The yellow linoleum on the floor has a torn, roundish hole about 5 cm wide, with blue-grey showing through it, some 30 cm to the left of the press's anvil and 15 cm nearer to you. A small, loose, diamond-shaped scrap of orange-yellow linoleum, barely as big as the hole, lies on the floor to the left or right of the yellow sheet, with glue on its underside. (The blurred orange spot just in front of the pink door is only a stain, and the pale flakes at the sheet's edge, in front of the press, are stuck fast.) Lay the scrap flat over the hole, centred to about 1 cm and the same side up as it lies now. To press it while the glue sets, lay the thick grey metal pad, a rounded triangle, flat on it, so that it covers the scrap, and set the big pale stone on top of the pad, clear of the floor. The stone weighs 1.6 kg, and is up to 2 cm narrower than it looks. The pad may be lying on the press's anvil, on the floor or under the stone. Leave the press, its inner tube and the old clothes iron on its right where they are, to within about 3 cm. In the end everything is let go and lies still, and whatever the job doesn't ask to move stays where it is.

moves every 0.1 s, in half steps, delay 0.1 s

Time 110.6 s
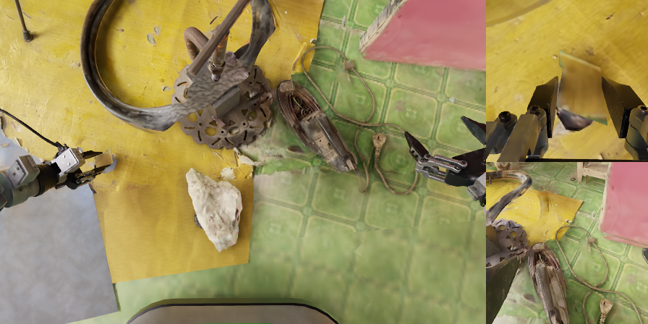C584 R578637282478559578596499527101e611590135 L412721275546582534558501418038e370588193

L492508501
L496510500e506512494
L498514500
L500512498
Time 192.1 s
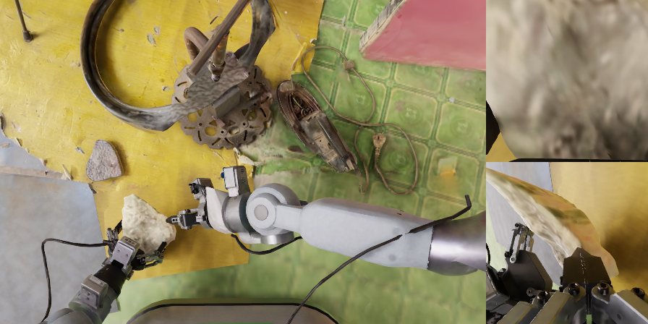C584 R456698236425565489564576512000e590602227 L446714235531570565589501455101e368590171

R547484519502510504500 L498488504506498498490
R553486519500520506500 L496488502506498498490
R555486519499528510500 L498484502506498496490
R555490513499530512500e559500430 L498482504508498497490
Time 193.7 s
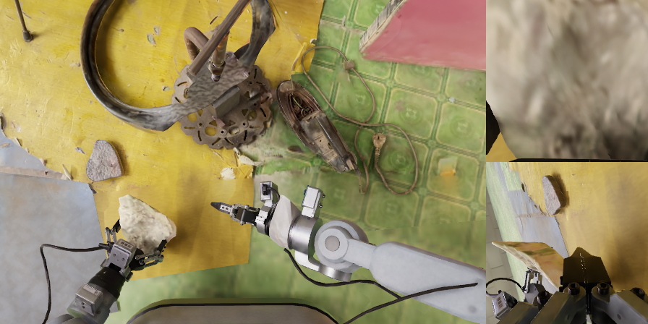C584 R482692246418552525550585486000e612597206 L447708238533561572590501457101e368589170

hold
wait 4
L496500504
L492500507
L481500519500496500490
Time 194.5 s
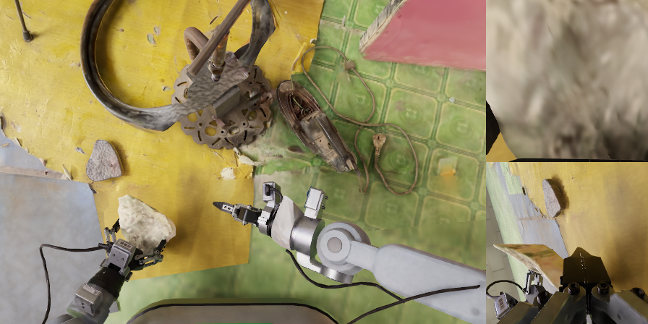C584 R483692247419552526550585486000e613597205 L446708238533561572590501457101e368589170

L470500528
L459498542500494502490
L453498547500492502490
L449498551500492502490
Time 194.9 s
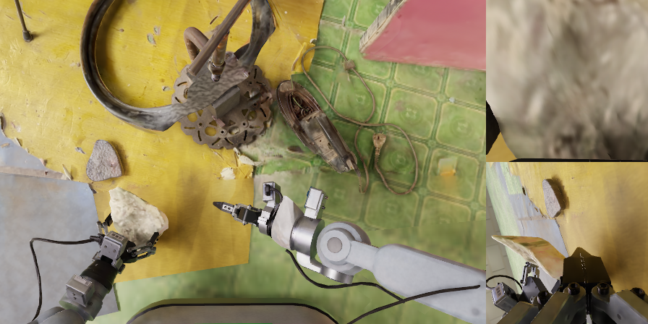C584 R483692247419552526550585486000e613597205 L441708243531562572592501461101e367587171

L447498551498492502490
L445498553498492502490
L444496555500492502490
L446498555500492502490e496494500
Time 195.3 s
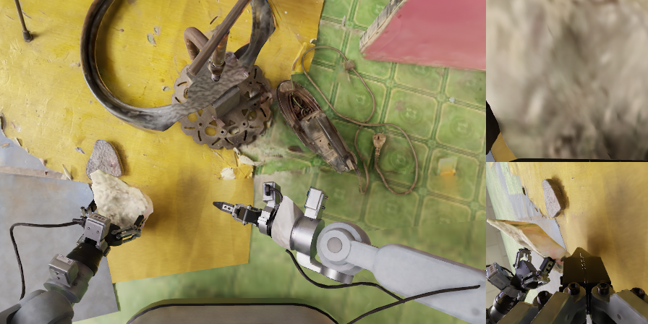C584 R483692247419552526550585486000e613597205 L431708252526563573594500466101e366585173

L445498553500492502490e498496500
L443498553500492502490
L443500549498492502490
L462498536500494502490
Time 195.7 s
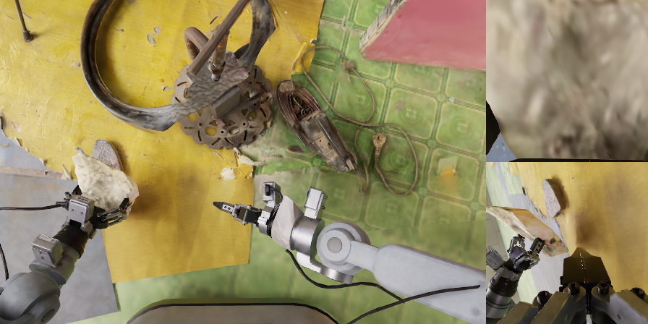C584 R483692247419552526550585486000e613597205 L421708261522564574596500471101e365584174

L466500534498496504490
L470506532492496501490
L468502532496494502490
L470500532496496504490
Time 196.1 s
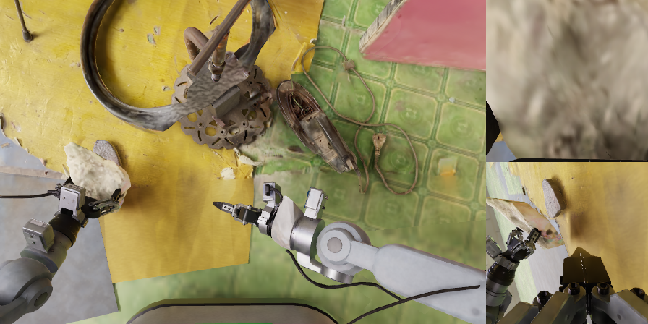C584 R483692247419552526550585486000e613597205 L416709266520567572596500473101e365584175

L476506525490498505490
L479506521490498503490
L483500523496496502490
L485502521494498504490
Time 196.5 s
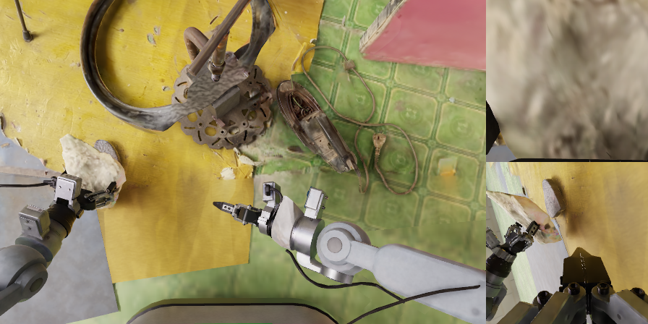C584 R483692247419552526550585486000e613597205 L412711269517572568597501474101e365583177

L487508515490498503490
L489506515490498501490
L491502515
L491500515498498502490
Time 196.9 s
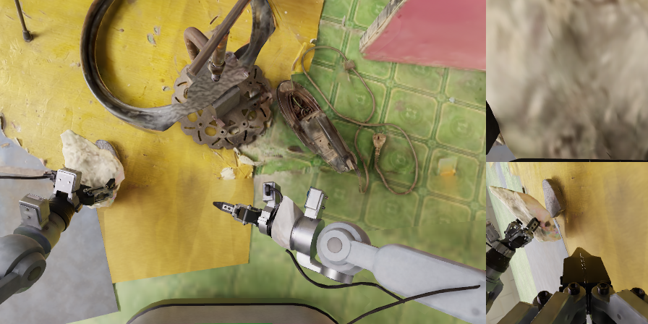C584 R483692247419552526550585486000e613597205 L411713270516576563597501475101e365583178

L491504511496498502490
L493502512
L493498512
L493496510
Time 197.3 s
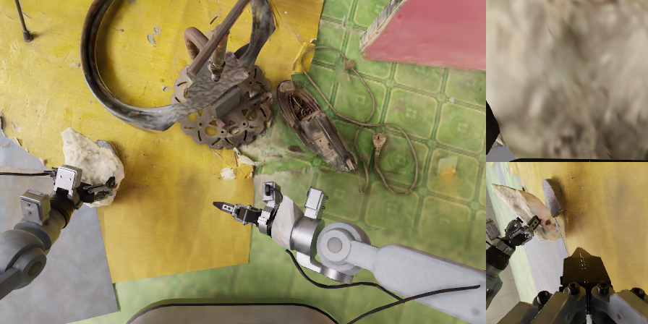C584 R483692247419552526550585486000e613597205 L411714271515578561597501475101e365584179

L494496508
L494496508
L494496508
L496498506
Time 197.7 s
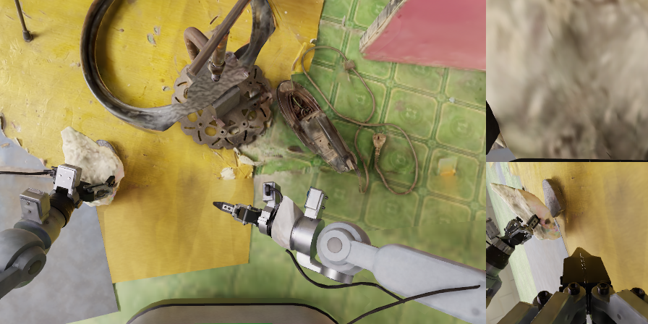C584 R483692247419552526550585486000e613597205 L410714272515578561597501475101e365584179

L496500502
hold
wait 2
L500510500486502505490
L498518500473502508490
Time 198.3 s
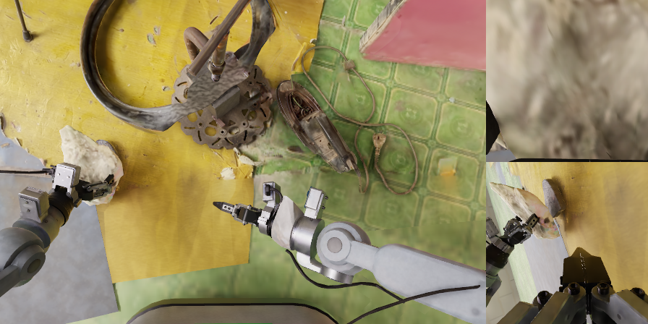C584 R483692247419552526550585486000e613597205 L410715271514579559597501475101e365584180

L505514508472500506490
L511514513472500506490
L511508511484500503490
L503508508486500505490
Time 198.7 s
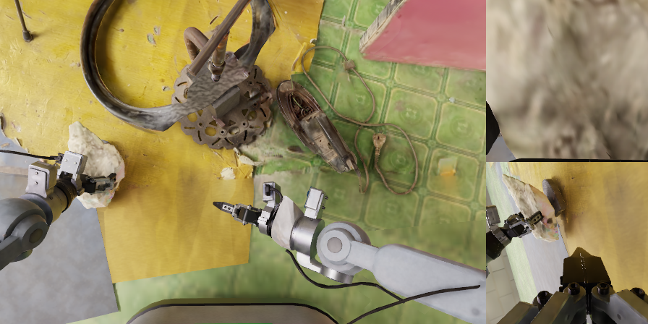C584 R483692247419552526550585486000e613597205 L410719271510590542597501475101e367586185

L498516500478500507490
L502514502480500505490
L504512504484500505490
L500516498482500505490
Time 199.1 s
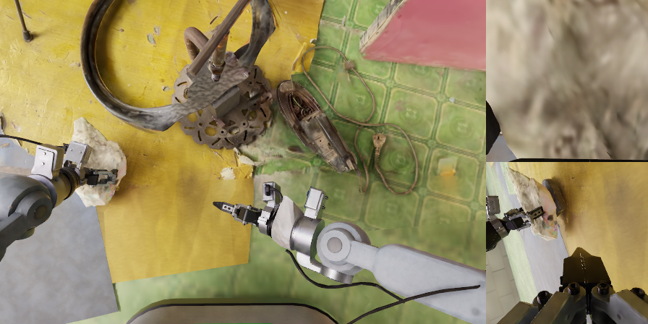C584 R483692247419552526550585486000e613597205 L410721272506595529597502475101e369589189

L502512496488500503490
L502510498492500501490
L502510494492500501490e504494528
L502508494494500502490e500492524
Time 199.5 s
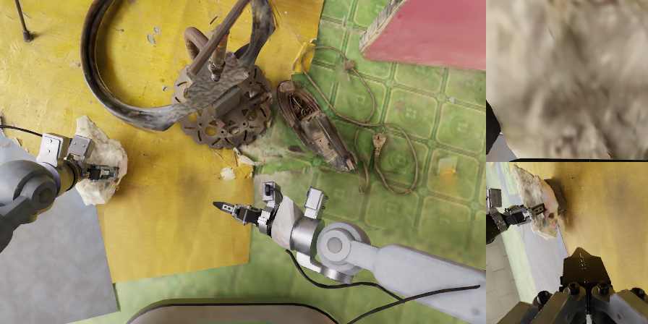C584 R483692247419552526550585486000e613597205 L410723272504597522597501475101e371591193

L498504496
L496504496
L501506492
L501506492
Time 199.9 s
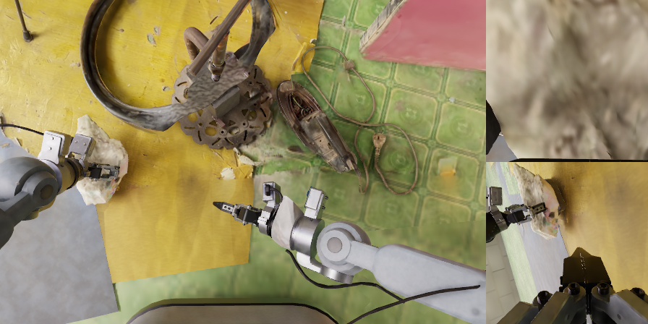C584 R483692247419552526550585486000e613597205 L410723273504598521597501475101e371590195

L500504494
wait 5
L500502500
L500504500
L500506500
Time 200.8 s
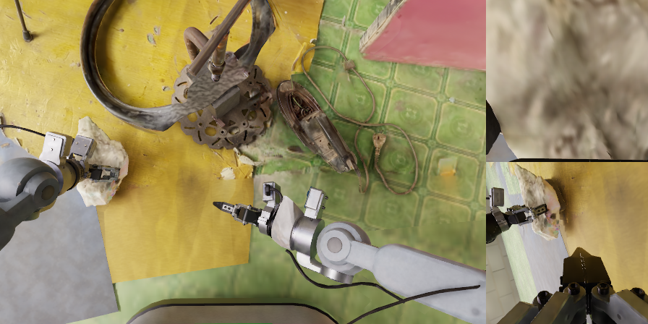C584 R483692247419552526550585486000e613597205 L410724272504598520597502475101e371590196

L500506500e499490516
L502504500e497490516
hold
hold
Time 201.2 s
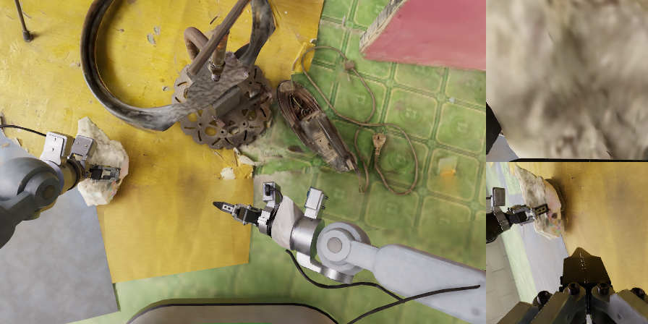C584 R483692247419552526550585486000e613597205 L410724272503598520597502475101e371589198

hold
L500502498500500500514
hold
hold
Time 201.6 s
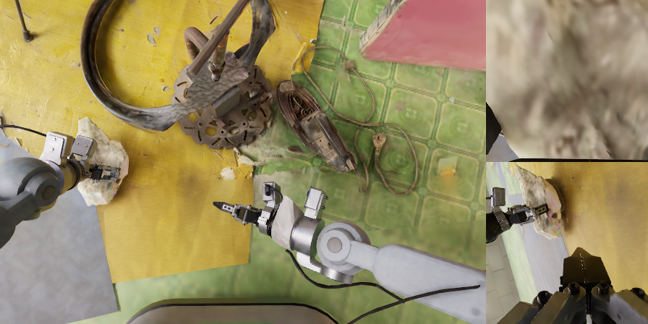C584 R483692247419552526550585485000e613597205 L410724272503598520597502474101e371589198

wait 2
L498502494
L499502492
L499502486
L497500482
L496502476e492482505
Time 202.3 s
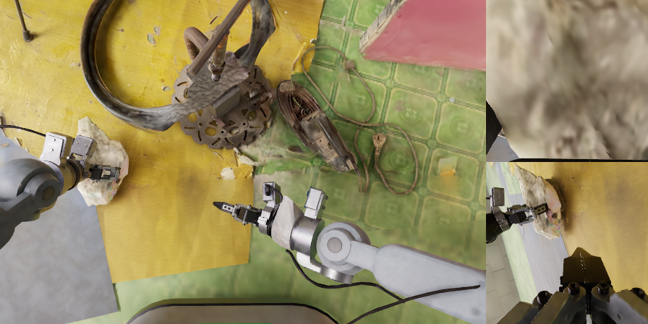C584 R483692247419552526550585485000e613597205 L410724272504598521597502475102e371588197

L494506472e492480505
L494506476
L496506476
L494504474
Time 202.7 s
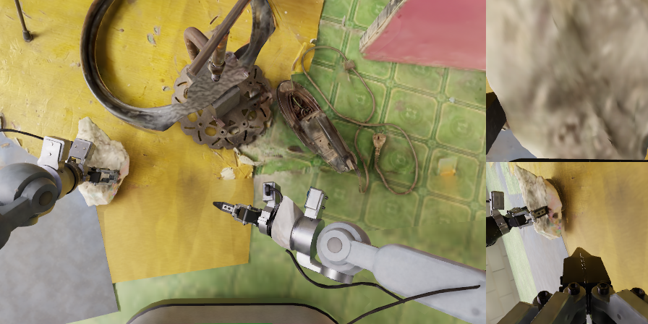C584 R483692247419552526550585485000e613597205 L409723271504597522597502475102e369586198

L494506474
L495510478
L497510482e498494506
L497508482e498492506
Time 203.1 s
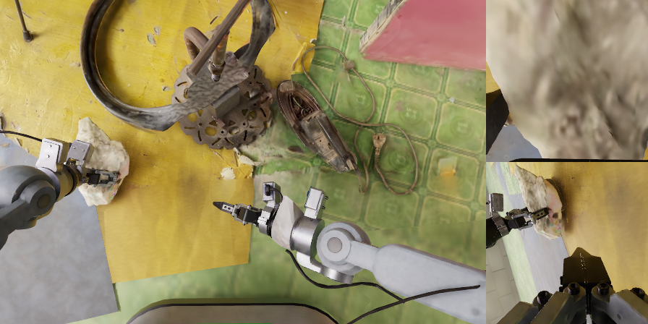C584 R483692247419552526550585485000e613597205 L409723270504597522597502475102e369585198

L495506484
L493506486
L497506488
L498504494
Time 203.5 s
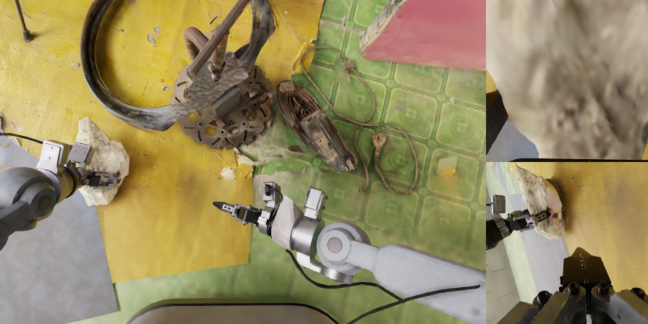C584 R483692247419552526550585485000e613597205 L409723268504598521597502475102e369585198

L498502494
hold
hold
hold
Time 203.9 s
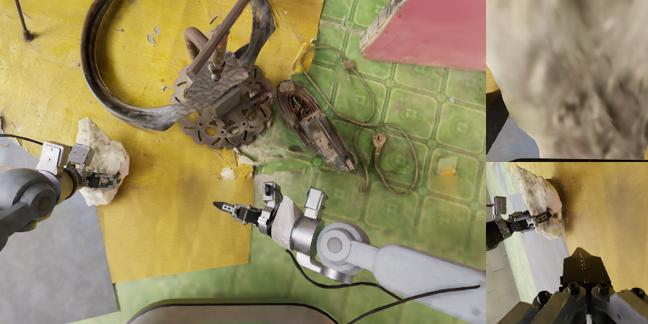C584 R483692247419552526550585485000e613597205 L408724267504598520597502475102e369584198

hold
L500494500
L500488498
L498472494
L499460492
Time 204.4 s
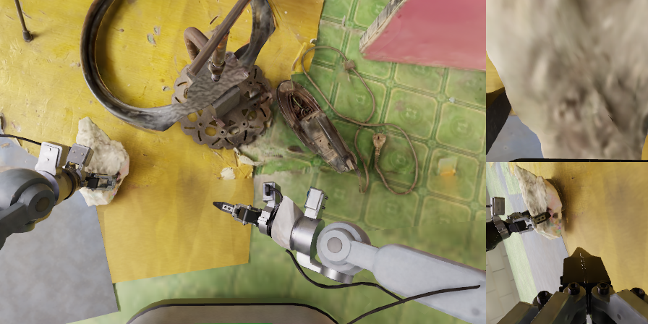C584 R483692247419552526550585485000e613597205 L408722267503598520597502475102e368583197

L501446492
L503436490
L503422486
L503412484
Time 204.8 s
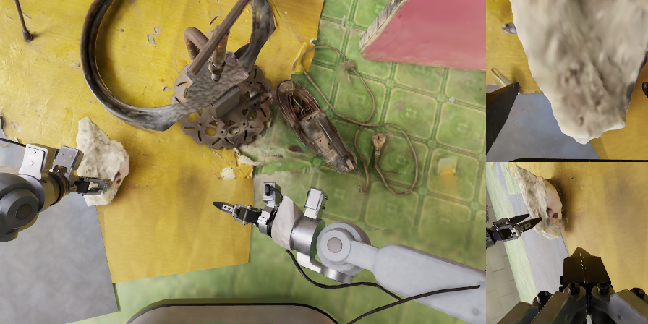C584 R483692247419552526550585485000e613597205 L407711264503598520597502475102e363575193

L505412486e476436474
L505418486
L505442488
L505462490
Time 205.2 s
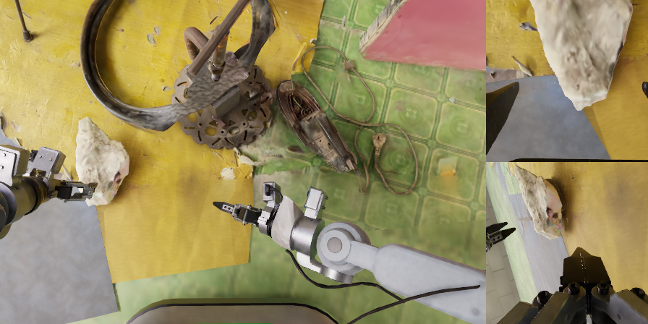C584 R483692247419552526550585485000e613597205 L406695260503598520597502475102e359564188

L506480498
L502492502
hold
hold
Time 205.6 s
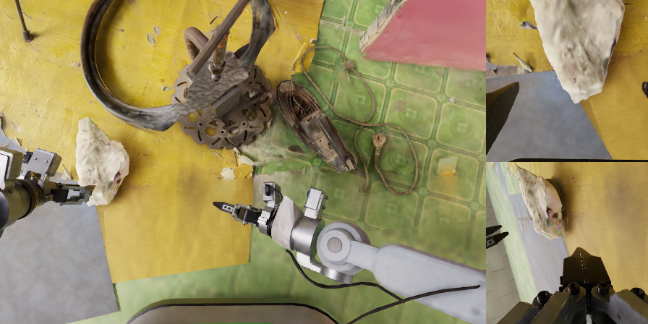C584 R483692247419552526550585485000e613597205 L407691260504598520597502475102e358561186

hold
R500502500500500500540
R500500500500500500540
R500500500500500500540
R500502500500500500540
R500502500500500500540
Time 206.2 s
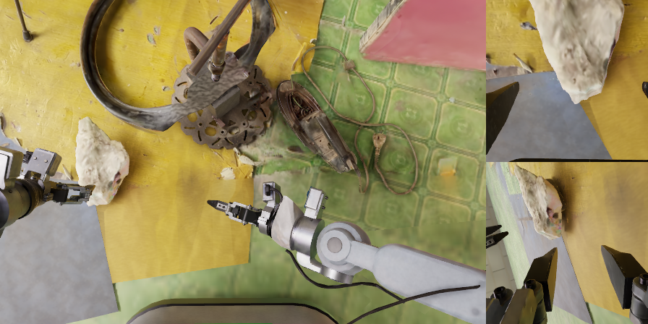C584 R483692247418552526550585486046e613597205 L407691260504598520597502475102e358561186

R500500500500500500540
R498500498500500500534
R498500498500500500521
R498500498500500500509
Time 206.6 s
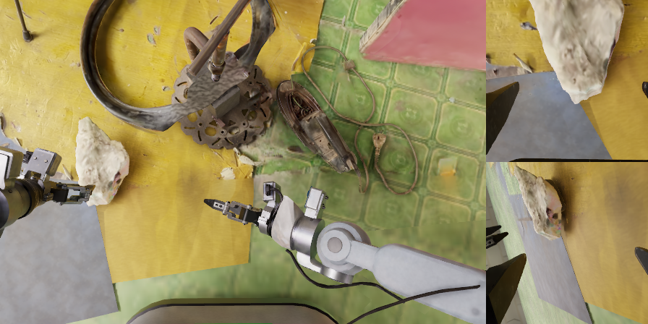C584 R483692247419552526550585485096e613597205 L407691260504598520597502475102e358561186

hold
hold
hold
hold
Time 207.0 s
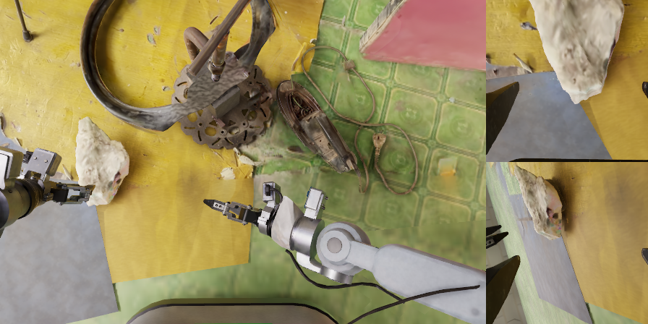C584 R483692247419552526550585485101e613597205 L407691260504598520597502475102e358561186

hold
hold
hold
hold
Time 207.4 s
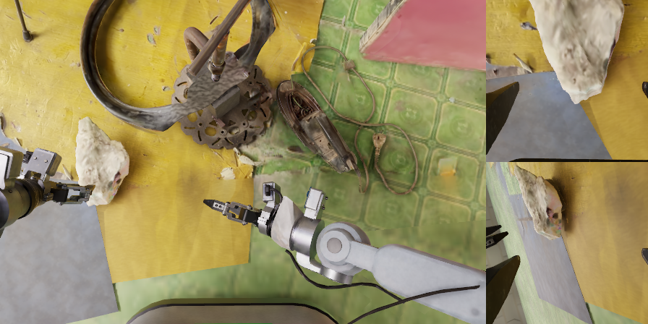C584 R483692247419552526550585485101e613597205 L407691260504598520597502475102e358561186

hold
hold
hold
hold
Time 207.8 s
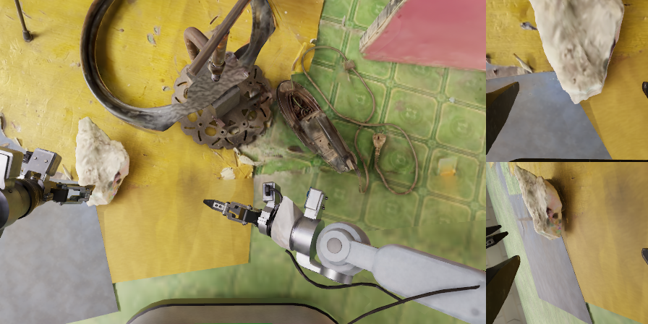C584 R483692247419552526550585485101e613597205 L407691260504598520597502475102e358561186

hold
hold
hold
hold
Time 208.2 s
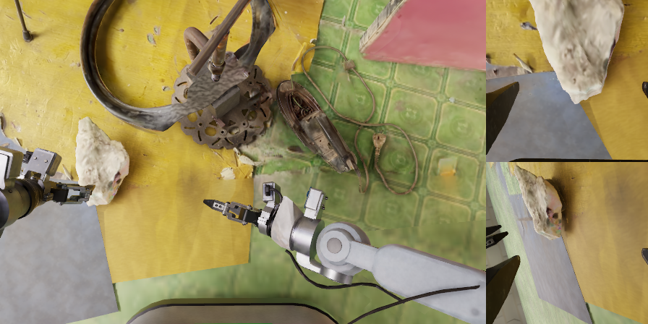C584 R483692247419552526550585485101e613597205 L407691260504598520597502475102e358561186

done
